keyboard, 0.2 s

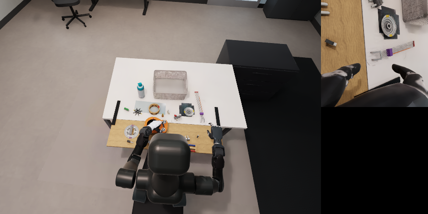R 394 1110 485, -27 72 64, 12 -63 76, 47, tips -17 88 169, -16 155 178, -33 104 137, -39 104 115, -53 104 115. L 43 1219 519, 74 60 -30, 37 1 93, 30, tips 42 106 148, 42 163 146, 50 116 106, 63 116 91, 86 113 82. Camera 1286, 2 86 52, 100 -2 0

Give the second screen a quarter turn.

R> z4 L> d2 r1 s1 k1 q4 l3 x3
